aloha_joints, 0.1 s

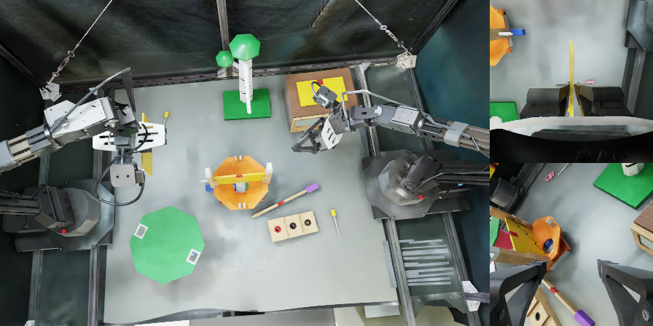R joints -44 -26 60 69 32 -46, 122 -177 142, 4 76 -65, 64 -51 -57, 60. L joints 19 -15 14 1 93 110, 104 216 251, 1 3 -100, 2 100 3, 4. Camera -184 -12 1019, 28 -1 -96, -9 -100 -1
[0.335, -0.264, 0.243, 0.020, 1.619, 1.914, 0.06, -0.775, -0.445, 1.045, 1.197, 0.558, -0.800, 0.97]

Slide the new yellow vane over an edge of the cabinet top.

[0.336, -0.266, 0.235, 0.019, 1.612, 1.905, 0.00, -0.885, -0.452, 0.904, 0.797, 0.728, -0.250, 1.00]
